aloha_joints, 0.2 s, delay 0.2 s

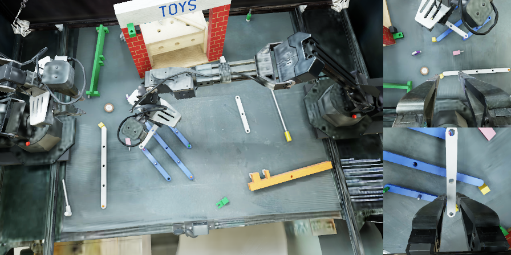R joints -2 47 -39 7 76 -56, -7 105 52, -11 9 -99, 60 80 1, 13. L joints -8 -52 45 5 67 -9, -8 271 221, 0 -50 -87, -100 0 0, 26. Camera -290 14 818, 32 -2 -95, -8 -100 -1
[-0.144, -0.906, 0.786, 0.085, 1.166, -0.164, 0.44, -0.035, 0.813, -0.676, 0.125, 1.329, -0.970, 0.22]

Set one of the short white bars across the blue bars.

[-0.144, -0.906, 0.786, 0.085, 1.166, -0.164, 0.46, -0.033, 0.822, -0.675, 0.124, 1.330, -0.967, 0.12]
